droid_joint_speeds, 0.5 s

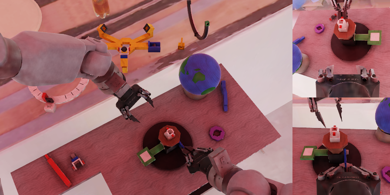R joints -10 38 -71 117 73 -19 28, 418 -31 -55, 51 50 -70, 70 -72 0, 6. L joints 138 62 -55 -83 -44 -24 29, 498 105 -21, -3 -49 -87, -78 55 -28, 63. Camera 99 29 882, 45 8 -89, 18 -98 0

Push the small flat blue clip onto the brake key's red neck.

[0.01, 0.05, 0.02, -0.04, 0.03, -0.02, 0.01, 1.00, 0.00, 0.00, 0.00, 0.00, 0.00, 0.00, 0.00, 0.37]
